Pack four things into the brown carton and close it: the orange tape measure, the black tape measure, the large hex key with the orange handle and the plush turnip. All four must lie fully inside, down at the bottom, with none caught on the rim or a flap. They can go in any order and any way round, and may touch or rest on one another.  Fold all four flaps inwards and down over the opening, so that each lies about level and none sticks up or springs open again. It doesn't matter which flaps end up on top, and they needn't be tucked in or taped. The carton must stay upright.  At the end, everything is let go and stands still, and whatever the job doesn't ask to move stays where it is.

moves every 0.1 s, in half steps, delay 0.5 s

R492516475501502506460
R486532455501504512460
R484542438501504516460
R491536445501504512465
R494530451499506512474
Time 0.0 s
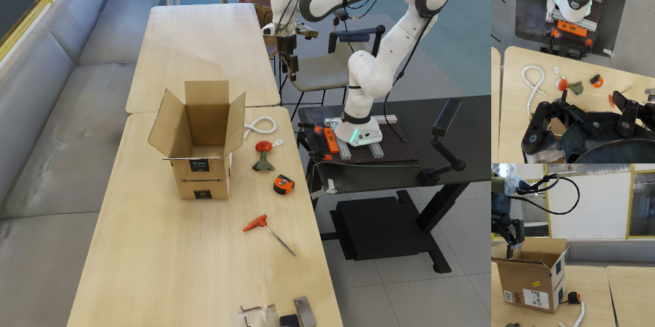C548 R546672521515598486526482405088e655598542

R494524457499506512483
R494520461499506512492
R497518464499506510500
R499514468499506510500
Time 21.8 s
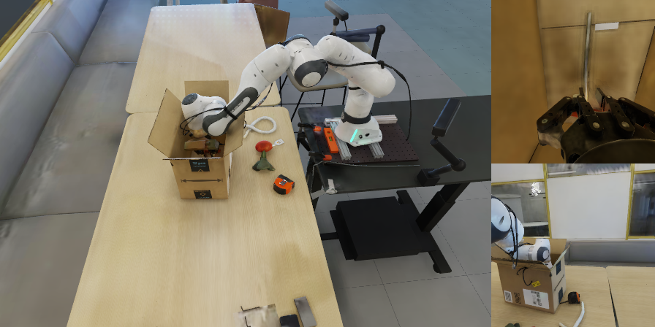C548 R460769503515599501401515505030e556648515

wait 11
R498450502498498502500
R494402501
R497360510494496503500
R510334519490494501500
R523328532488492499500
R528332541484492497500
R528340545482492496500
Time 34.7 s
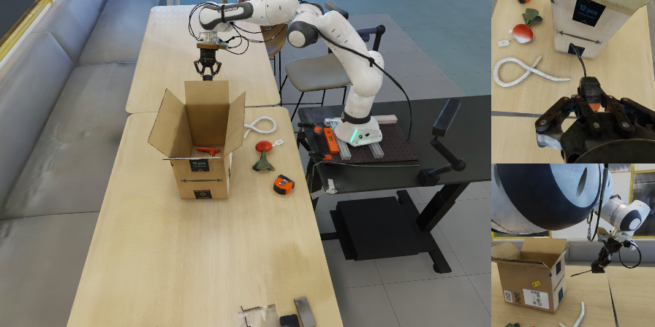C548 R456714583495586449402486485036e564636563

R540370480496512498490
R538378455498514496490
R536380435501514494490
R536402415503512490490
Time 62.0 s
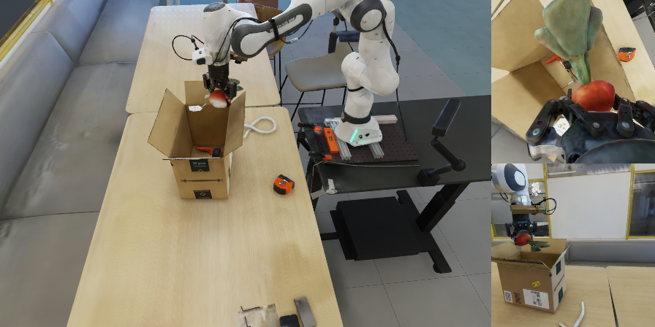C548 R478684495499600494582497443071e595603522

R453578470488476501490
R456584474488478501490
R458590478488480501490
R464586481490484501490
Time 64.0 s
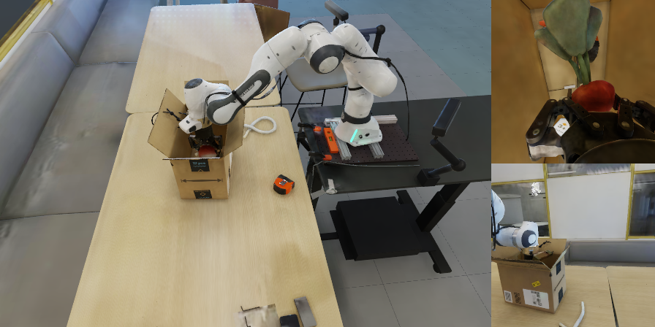C548 R462746485507599492599492487071e565632510

R488542497
R488540497500496500490
R490536497
R490530497
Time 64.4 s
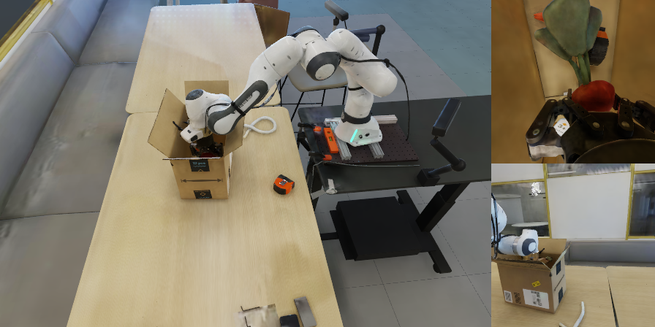C548 R462756485507600494599492489071e563638508

R492528497
R492528497
R492530497
R492526499
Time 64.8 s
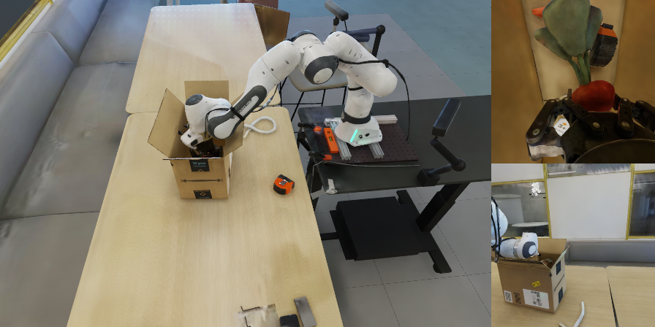C548 R462760484508600495599492490071e561641508

R492520499496498500517
R492516499496498500517
R492512499496498500517
R492510499496500500512
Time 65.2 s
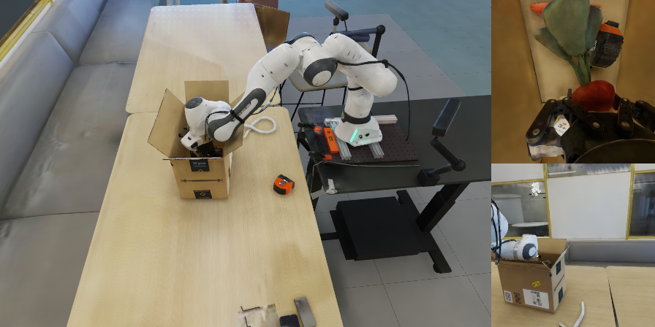C548 R462763484508600496599492490071e561643507

R494510501
R494510501
R496508502
R496506500
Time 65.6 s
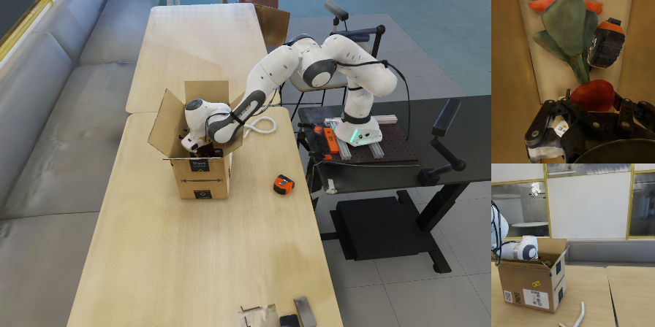C548 R462765484508600496599492491080e560644507

hold
hold
R502498496
hold
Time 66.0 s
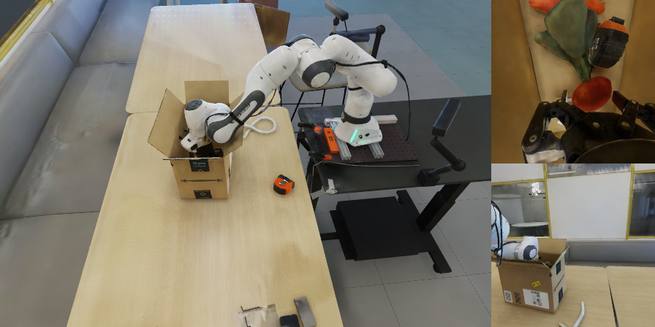C548 R461766484508600495599491491088e560645508

hold
hold
hold
hold
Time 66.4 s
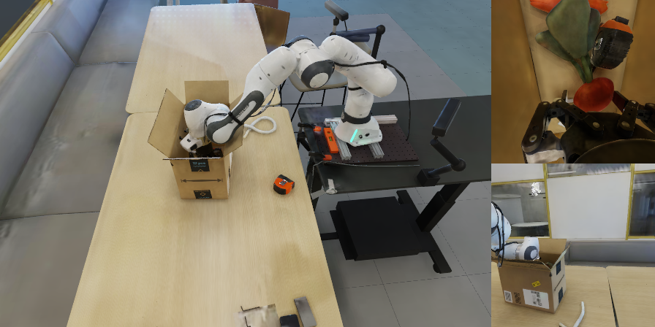C548 R461766484508600495599491491088e559646508

R498450500500502502500
R496400502500502504500
R494354499498506504500
R500322502496510502500
R516314503494514499500
R526318504494516497500
R542328502492518495500
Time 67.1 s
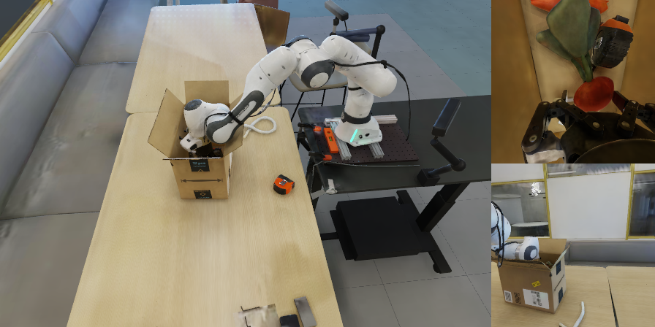C548 R460765483507600494599492491088e560644508

R552334501493520493500
R569342496493522493500
R583346494493522493500
R604354487494522495500
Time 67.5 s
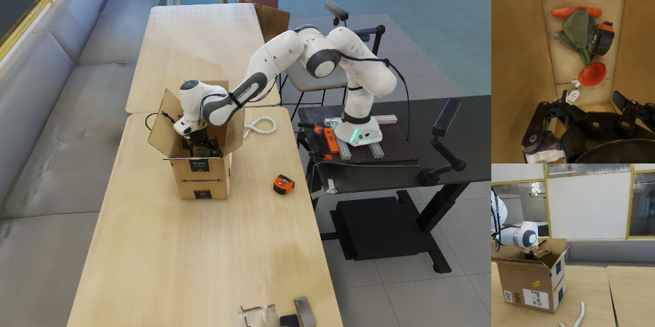C548 R456741481503599490599496488088e564635511

R620362483494522495500
R642376481498522496500
R617420495500516496500
R627430498504516496500
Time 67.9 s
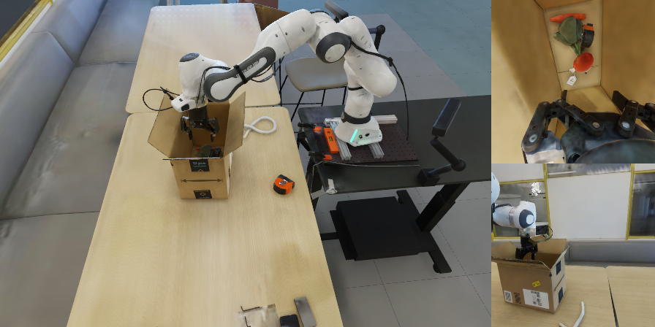C548 R459716480502599485598495481088e572623514

R622452503506514499500
R624464501508516501500
R623470499508514503500
R621480497508514505500
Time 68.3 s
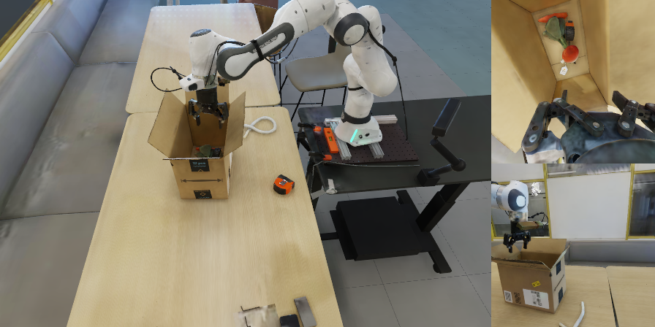C548 R470695475500598481596495472088e584610517

R619490495507514507500
R617496495507514507500
R617510495507514507500
R615520496509514507500
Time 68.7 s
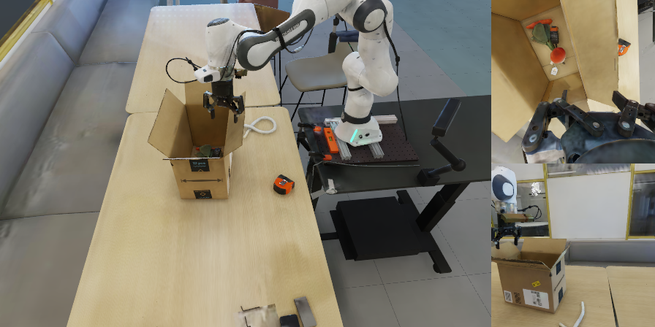C548 R485687473500598483594494467088e597602521

R611526498509514509500
R603542497509514507500
R595554497507514507500
R585560498508514505500
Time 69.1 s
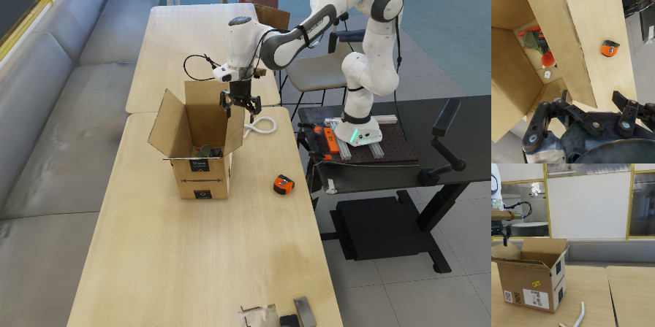C548 R499685470497599486592497462088e609597526

R572572499508514505500
R562578500508514503500
R554582499506512503500
R548586498506512503500
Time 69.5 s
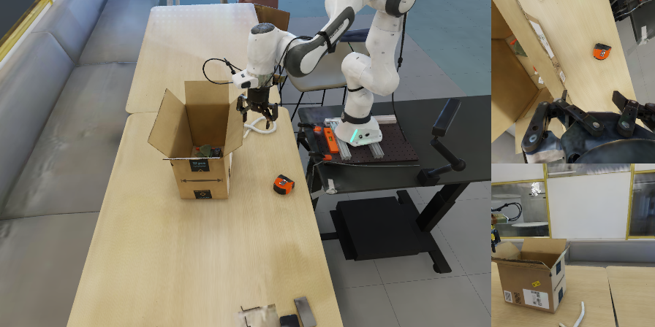C548 R513689467495599490590500457088e618595530

R541590496506512503500
R535592495506512501500
R531596493506510499500
R527598492506510499500
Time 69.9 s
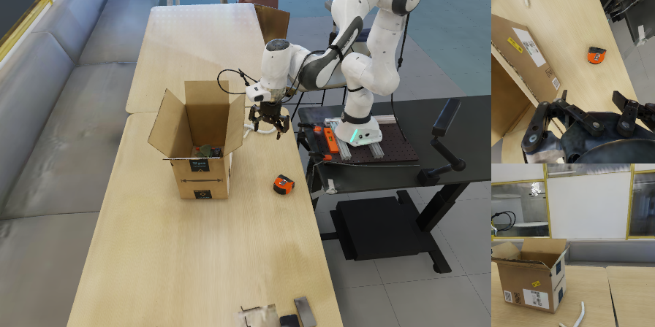C548 R523700465494600493588502452088e621594531

R525598492506510499500
R525600492506510499500
R525600490504510498500
R523598490504510498500
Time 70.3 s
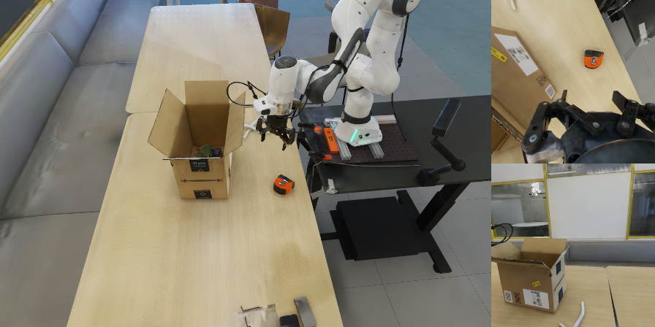C548 R529712464494600495585503448088e619595529

R523598490504510498500
R521598492504508498500
R521592492504508498500
R516570495502506498500
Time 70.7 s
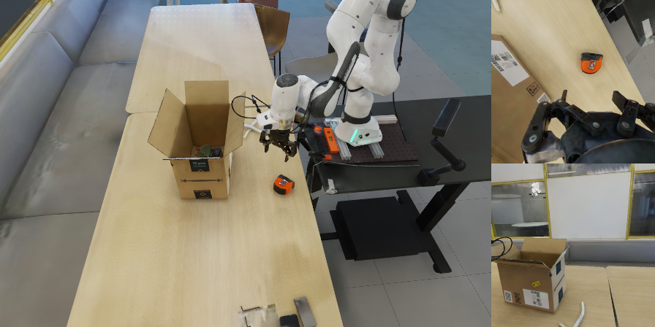C548 R533726463496600498583502445088e614596523

R514560495502506500500
R511548495502506500500
R511542495502506500500
R511538495
